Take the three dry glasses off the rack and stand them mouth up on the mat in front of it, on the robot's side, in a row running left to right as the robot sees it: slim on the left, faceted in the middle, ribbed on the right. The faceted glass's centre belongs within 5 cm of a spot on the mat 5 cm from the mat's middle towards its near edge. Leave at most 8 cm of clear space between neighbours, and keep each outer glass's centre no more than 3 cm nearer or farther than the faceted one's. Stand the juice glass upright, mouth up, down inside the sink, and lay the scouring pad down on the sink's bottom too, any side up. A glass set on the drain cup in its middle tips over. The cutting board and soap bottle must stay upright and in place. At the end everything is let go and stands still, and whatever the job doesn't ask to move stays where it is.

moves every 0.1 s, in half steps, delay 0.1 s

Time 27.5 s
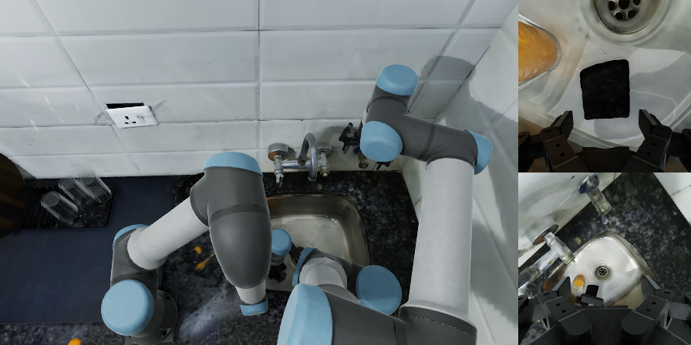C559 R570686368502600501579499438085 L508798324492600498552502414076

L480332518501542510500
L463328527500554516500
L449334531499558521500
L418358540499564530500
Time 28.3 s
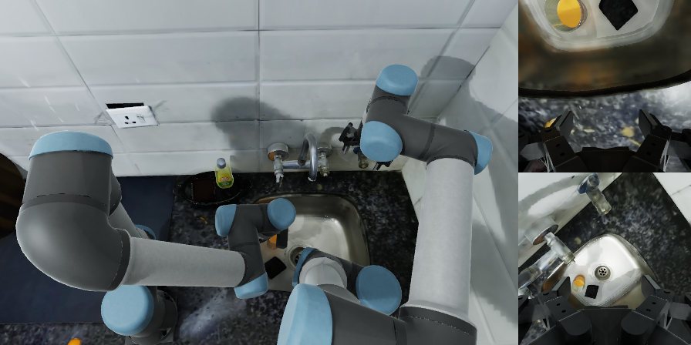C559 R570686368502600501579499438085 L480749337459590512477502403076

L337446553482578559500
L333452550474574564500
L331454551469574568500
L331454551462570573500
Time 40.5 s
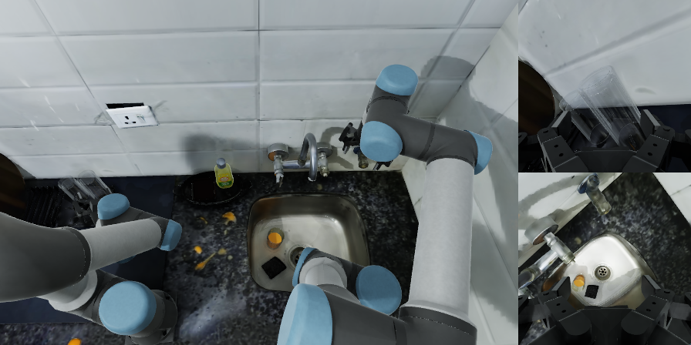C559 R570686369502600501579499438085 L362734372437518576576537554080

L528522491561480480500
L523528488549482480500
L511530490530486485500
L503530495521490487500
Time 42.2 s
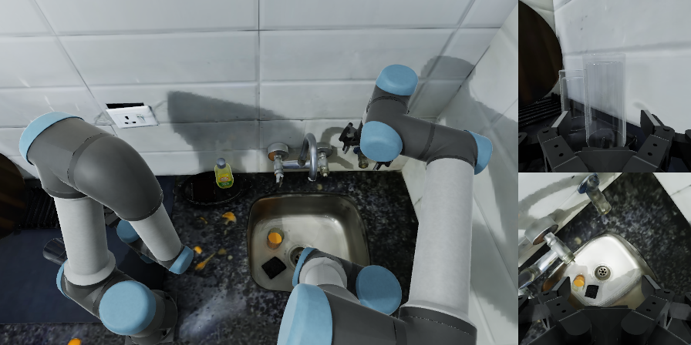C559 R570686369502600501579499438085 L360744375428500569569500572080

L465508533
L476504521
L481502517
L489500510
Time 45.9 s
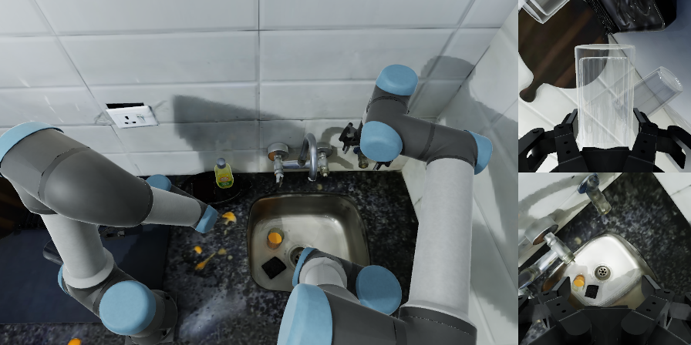C559 R570686369502600501579499438085 L366731335405501468524568431057

L540494433407454457490
L537496438417458456490
L532502454438466463490
L524510463453474470490
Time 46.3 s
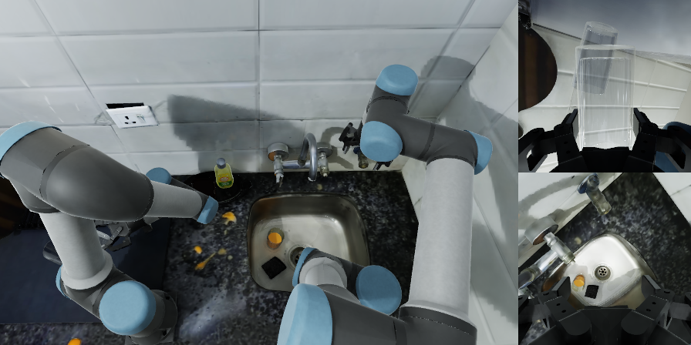C559 R570686369502600501579499438085 L372731324418501443556514418057

L514518480475486483490
L507524488486492489490
L502516497
L502506497
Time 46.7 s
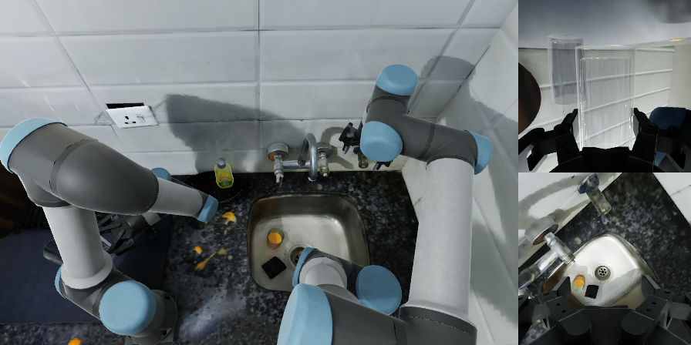C559 R570686369502600501579499438085 L374734321422500438562500422057

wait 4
L500508500
L500516500
L500520500
L498520499
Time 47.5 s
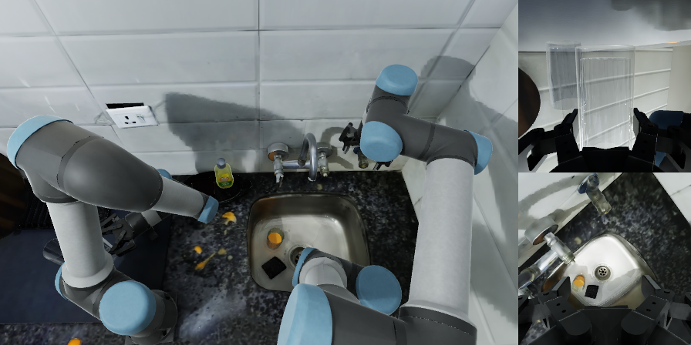C559 R570686369502600501579499438085 L374736321422500438562500422057

L498516499
L498512499
L500506500499500502518
L500502500499500502518
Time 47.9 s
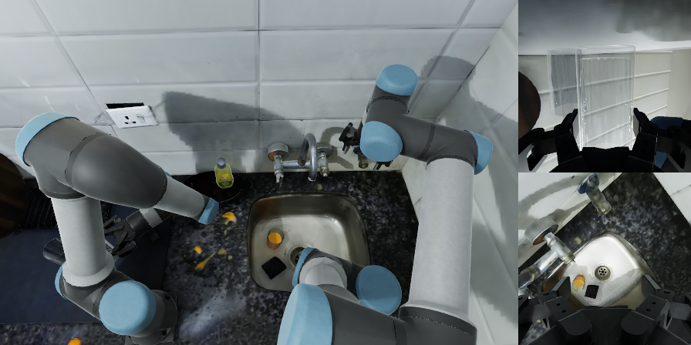C559 R570686369502600501579499438085 L374739321422500438562500422057

L500500500500500500518
L498500499500500500511
hold
hold
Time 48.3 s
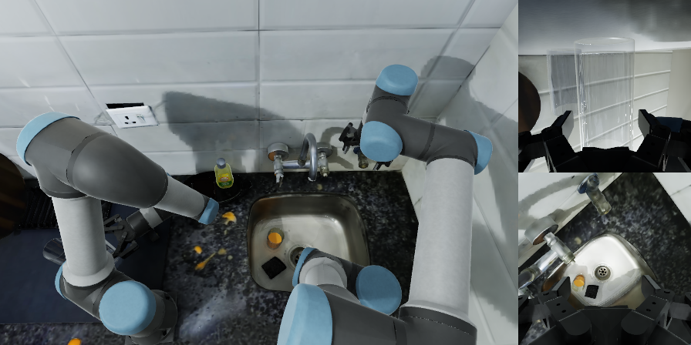C559 R570686369502600501579499438085 L374739321422500438562500422075

hold
hold
L504486505
L509472508503500499500
L520466517512502503500
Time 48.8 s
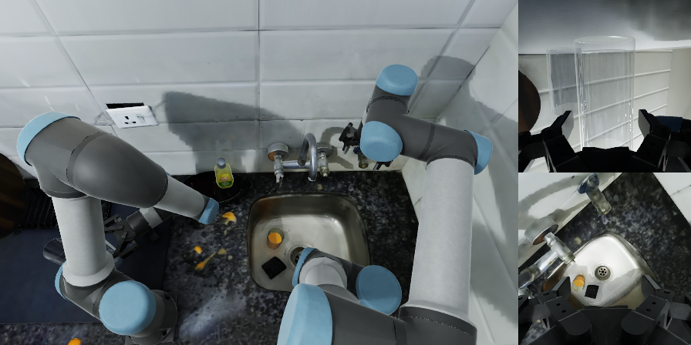C559 R570686369502600501579499438085 L375737321422500438562500422075

L528472523522504506500
L537502536546510513500
L542526543563512519500
L537542552585518529500
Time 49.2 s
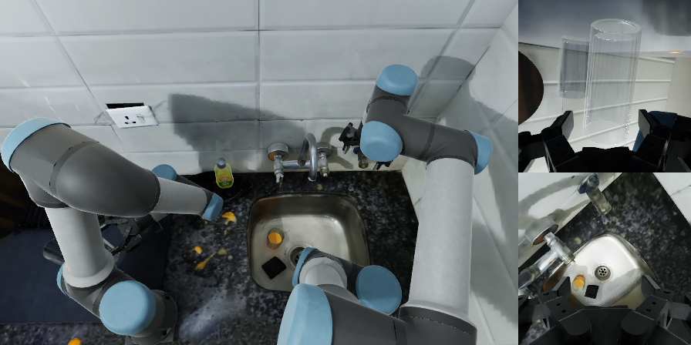C559 R570686369502600501579499438085 L380736327419509443558523422075

L527538557594518534500
L500520563601524541500
L481504563599526544500
L460490560601528545500
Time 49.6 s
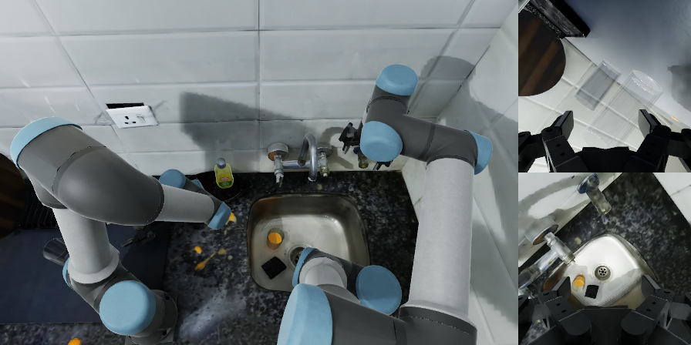C559 R570686369502600501579499438085 L382740338409517463536576446075

L454490559601530541500
L443490557604534533500
L439494557604536529500
L434496556604540520500
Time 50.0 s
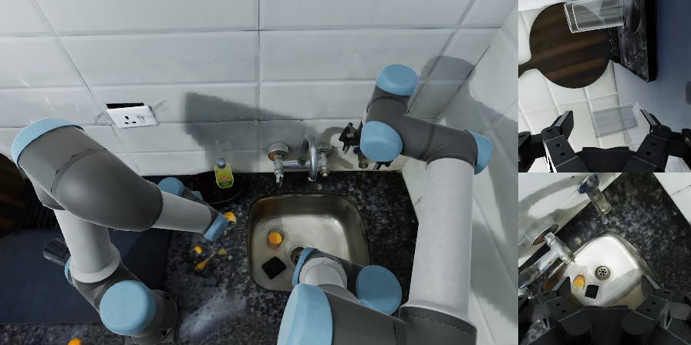C559 R570686369502600501579499438085 L372738348401509491509600501075

L434498556606542514500
L438502554604544501500
L442506552603544491500
L446508549601544478500
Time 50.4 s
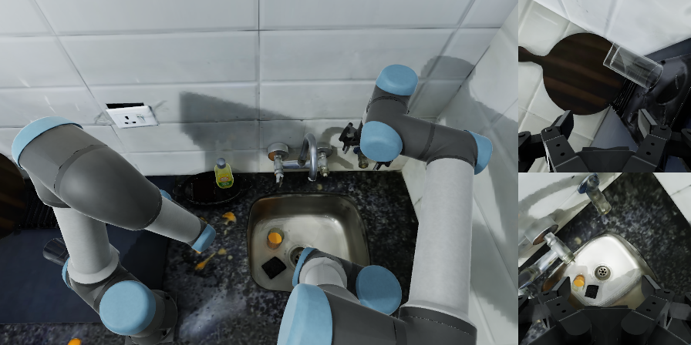C559 R570686369502600501579499438085 L361738358402502522515579560075

L447510547601544471500
L453510540591540463500
L460512537584538459500
L464510530565530464500
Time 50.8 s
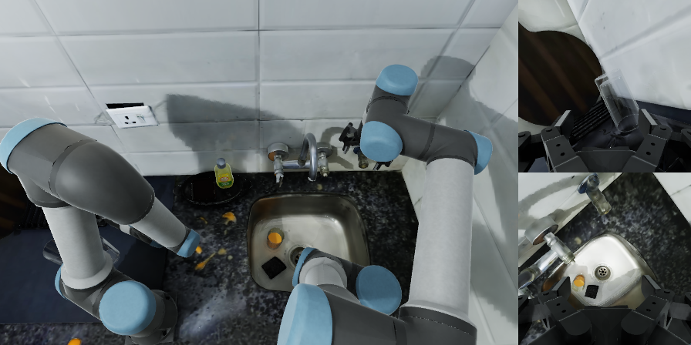C559 R570686369502600501579499438085 L352740366412500547546527585075

L468512527552524468500
L472510520526512483500
L476510516515506490500
L485506510
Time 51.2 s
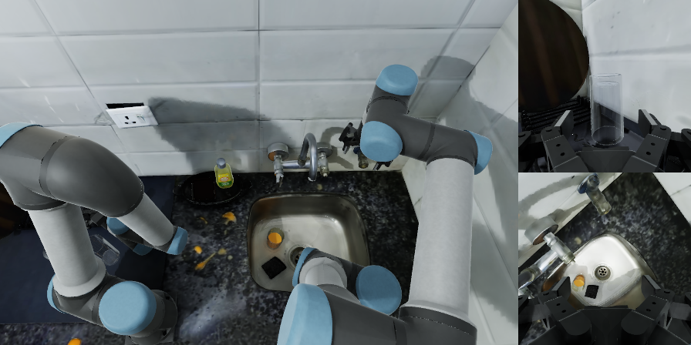C559 R570686369502600501579499438085 L347742370417500557557501582075

L494502503
hold
hold
hold
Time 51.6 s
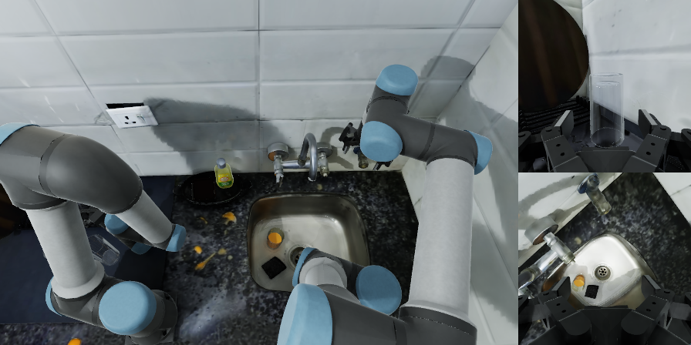C559 R570686369502600501579499438085 L346742371418500557557500582075

hold
L492506505
L484510511
L467516525
L456520532
L453516533
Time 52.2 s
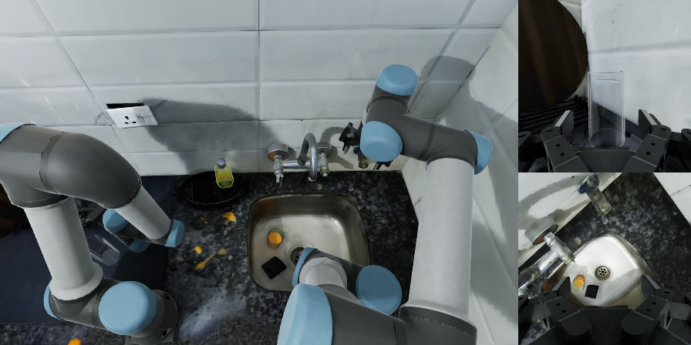C559 R570686369502600501579499438085 L341744374418500557557499582075

L459510527
L472504520
L477504515
L488502509
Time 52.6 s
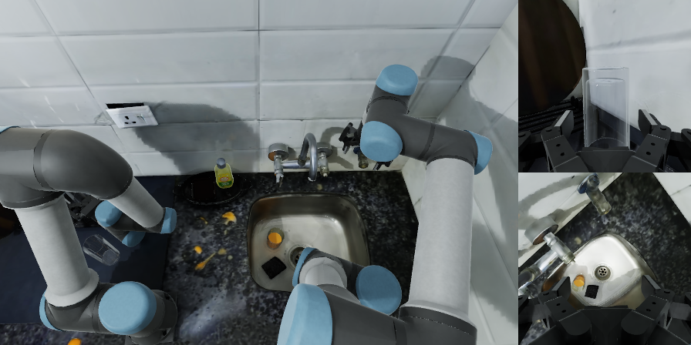C559 R570686369502600501579499438085 L335746379418500557557499582075

L490500506
L496500502500500500460
L497498501500500500460
L500500500500500500462
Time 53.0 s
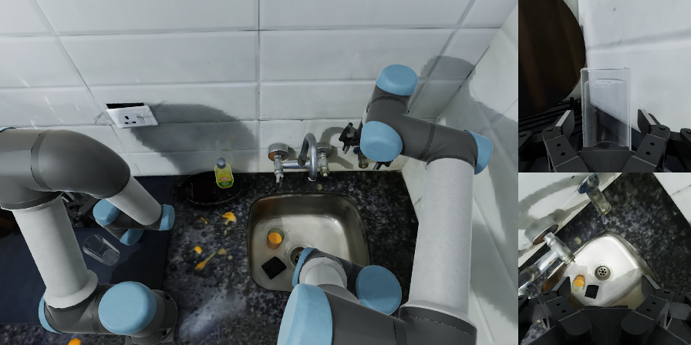C559 R570686369502600501579499438085 L334745379418500557557499582059

L500500500500500500476
L500500500500500500484
L500500500500500500484
L501488498497500501484
L504476498
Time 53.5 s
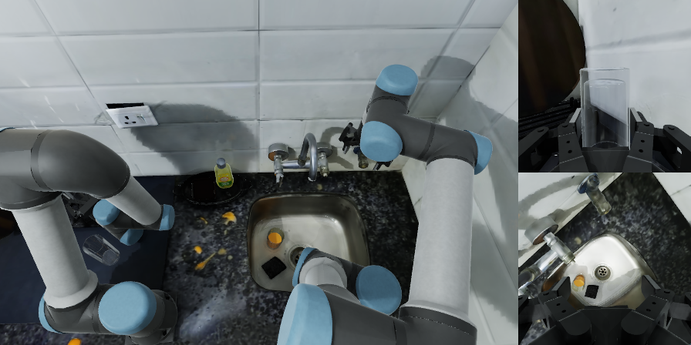C559 R570686369502600501579499438085 L334745379418500557557500582051

L503458495484498507490
L501450491472496512490
L488450488441492526490
L480458486420488534490
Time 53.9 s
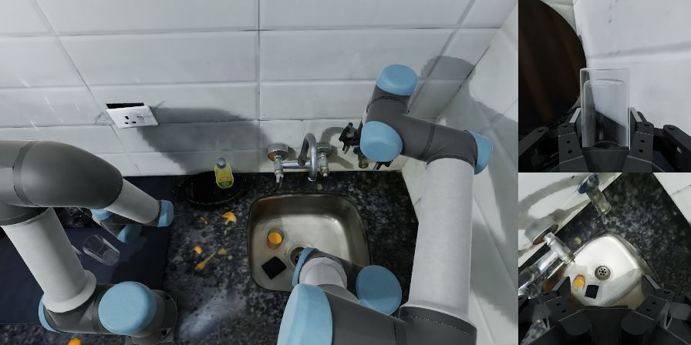C559 R570686369502600501579499438085 L334738377416504554554518582051

L470462484398492542490
L466462480391496543490
L461464472388512541490
L462466466389522539490
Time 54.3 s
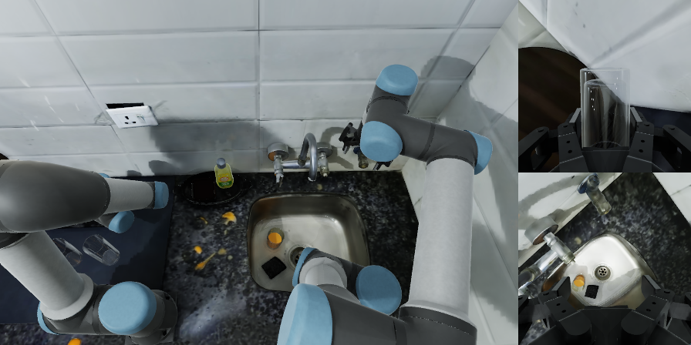C559 R570686369502600501579499438085 L328731374412515546539578549051

L465470454394542535490
L467472446397554532490
L471474432403566531490
L472476425409572532490
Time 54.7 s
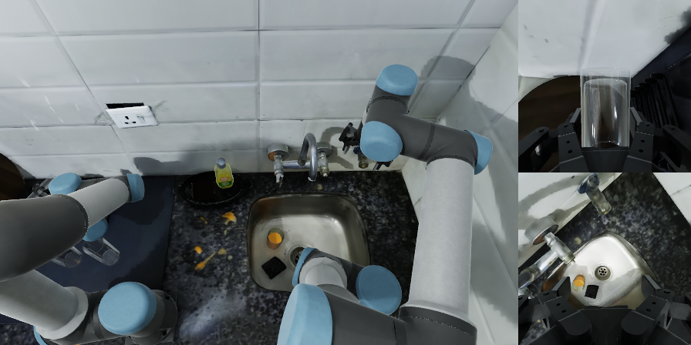C559 R570686369502600501579499438085 L322727364424532557524595479051

L473482412419578538490
L472486405428584543490
L477496405448580548490
L478502411462574552490
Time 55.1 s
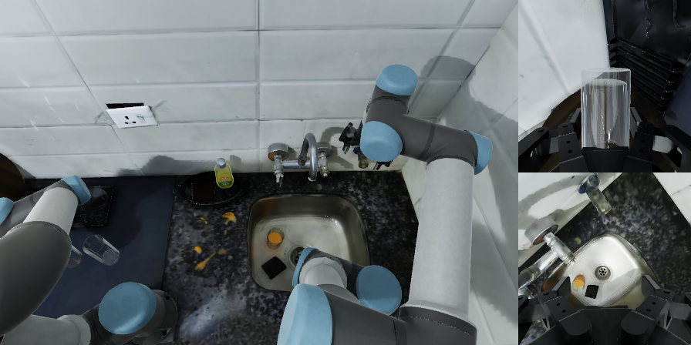C559 R570686369502600501579499438085 L318725348447546572478574437051

L480522416480568565490
L479530418490570580490
L484540425498566594490
L489542431502562599490
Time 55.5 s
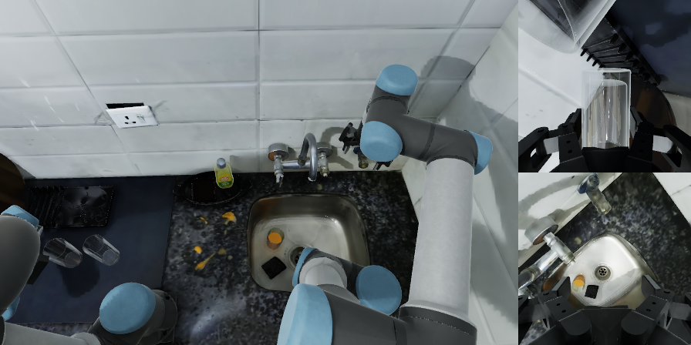C559 R570686369502600501579499438085 L314730333464532588424545453051

L498546443504548588490
L502548450503538574490
L504542470501520545490
L500536484500510523490
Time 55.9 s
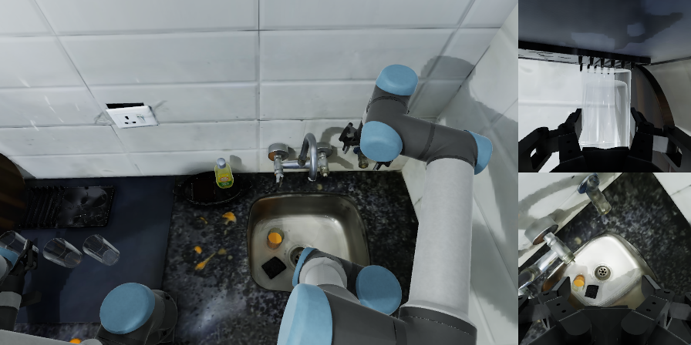C559 R570686369502600501579499438085 L314738324476515596403502476051

L499520497
L498510499
hold
hold
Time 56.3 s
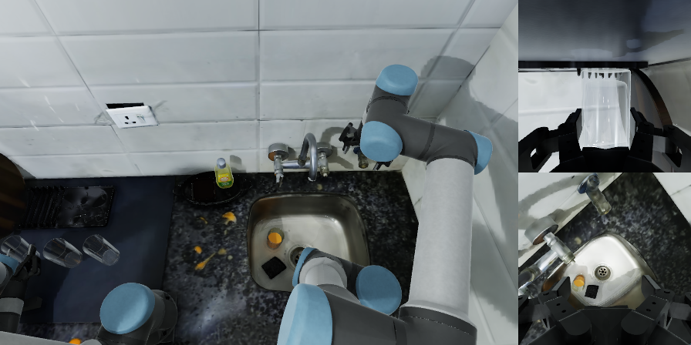C559 R570686369502600501579499438085 L315740324477515596403500477051

L500508500
L500516500
L500520500
L500520500
L501516498
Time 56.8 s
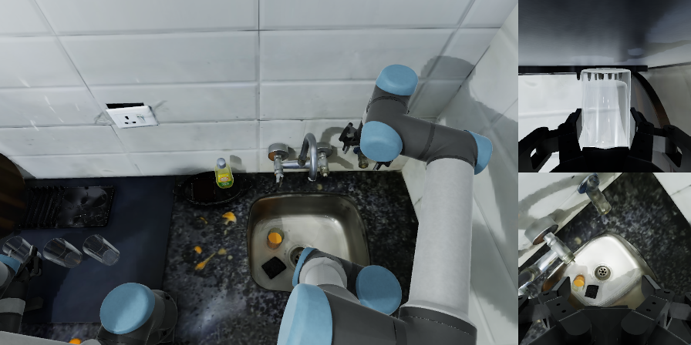C559 R570686369502600501579499438085 L314743324477515596403500477051

L501514498
L501508498500500500522
L502504501500500500522
L502500501500500500522
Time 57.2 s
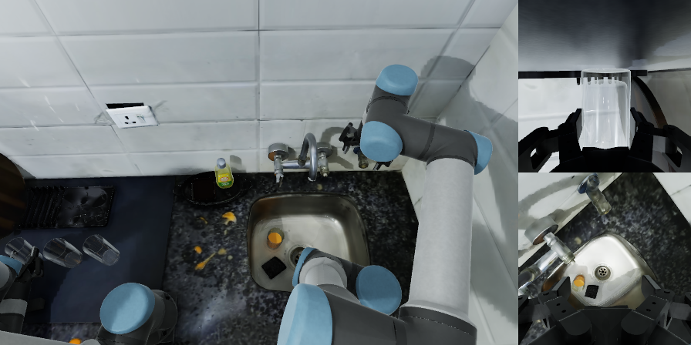C559 R570686368502600501579499438085 L314745323477515596403500477059

L502500501500500500513
hold
hold
hold
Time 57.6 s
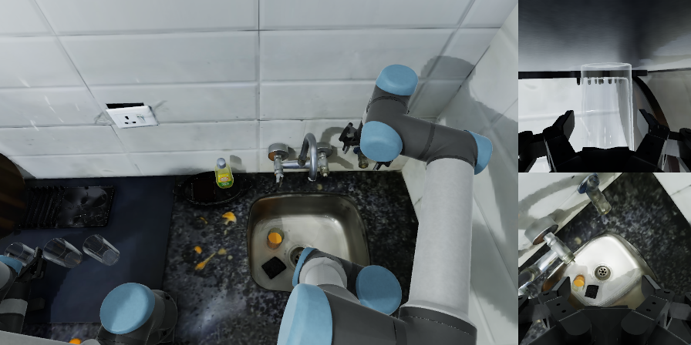C559 R570686368502600501579499438085 L314745324477515596403500477073

L502486492
L504472486
L507434469
L508406458
L509396454502500501512
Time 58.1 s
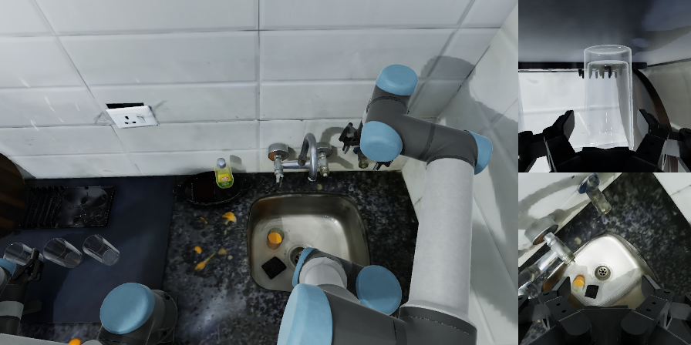C559 R570686368502600501579499438085 L316736319477515596403500477073

L508406458502500501512
L506434471500500500512
L503452479
L501480491
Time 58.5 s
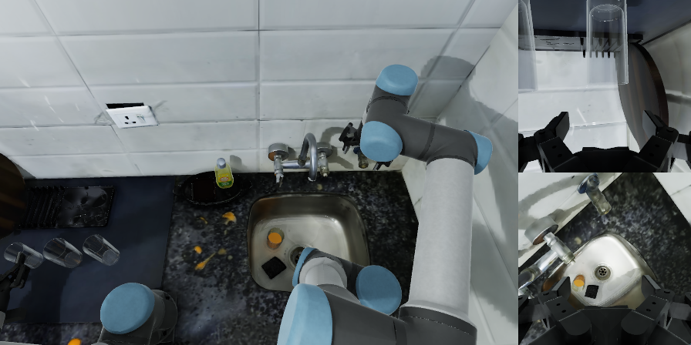C559 R570686368502600501579499438085 L317722313477515596403501477085

L500490496
hold
hold
hold
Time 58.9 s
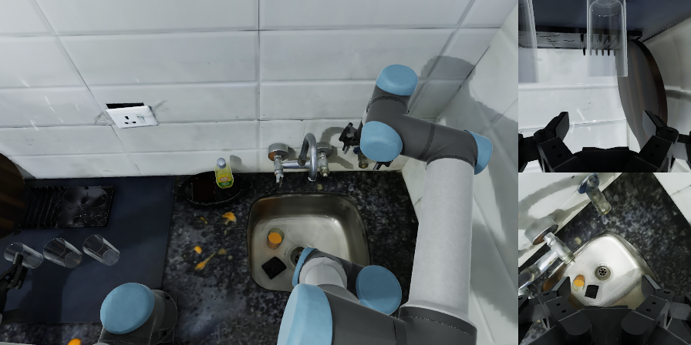C559 R570686368502600501579499438085 L317721313477515596403501477085

hold
hold
hold
hold
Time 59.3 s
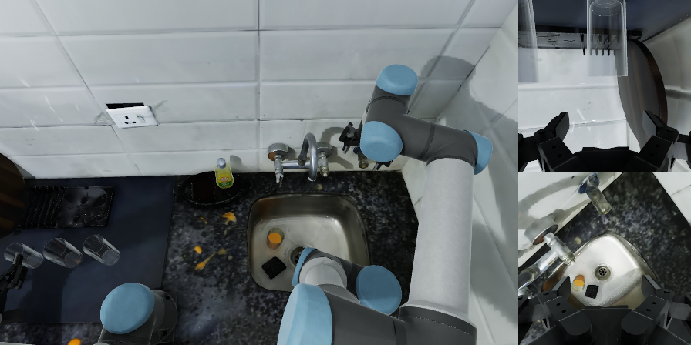C559 R570686368502600501579499438085 L317721313477515596403501477085

hold
hold
hold
hold
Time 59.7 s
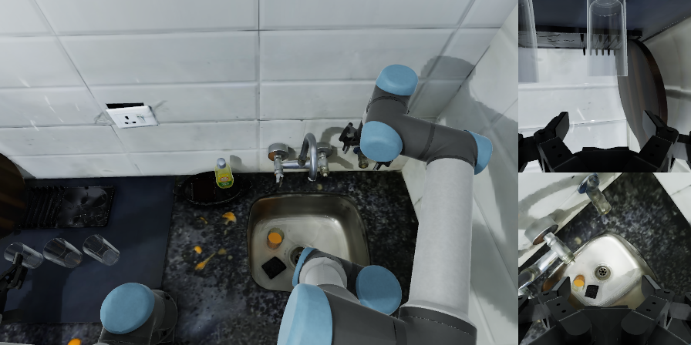C559 R570686368502600501579499438085 L317721313477515596403501477085

hold
hold
hold
hold
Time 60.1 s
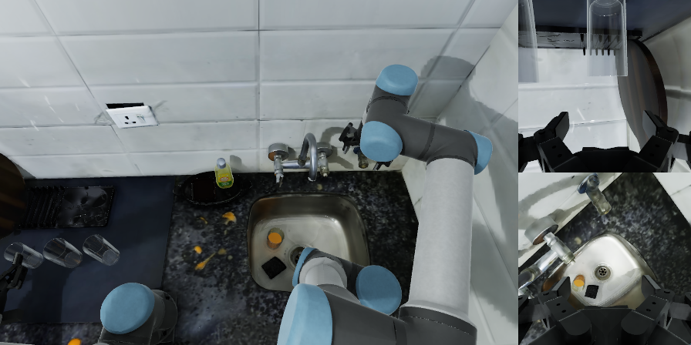C559 R570686368502600501579499438085 L317721313477515596403501477085

done
